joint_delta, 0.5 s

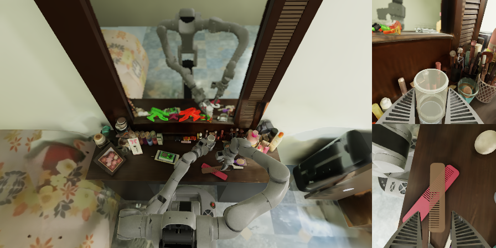R joints 32 -64 -128 -100 24 -15 57, 463 -268 84, -5 21 -98, 98 17 -1, 58. L joints 56 -10 30 -91 6 45 -9, 644 -198 140, 70 -55 -45, -62 -79 0, 60. Camera -91 -46 1468, 56 3 -83, 2 -100 -2

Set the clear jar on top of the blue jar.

R506501495501501504498501 L491509506507482496510486
